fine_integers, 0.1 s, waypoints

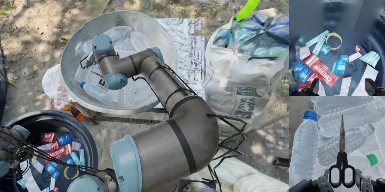R 495 224 610, 3 9 -100, 93 -36 -1, 52. L 79 694 326, -7 -20 -98, -95 31 0, 87. Camera 71 -15 1498, 37 7 -93, 10 -99 -4
49501,22394,61005,-25455,-17408,-1111,5166,7930,69408,32578,17413,-23983,1836,8688

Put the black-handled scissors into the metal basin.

49464,22578,60747,-25461,-17397,-1102,1171,7929,69398,32636,17387,-24000,1838,8757
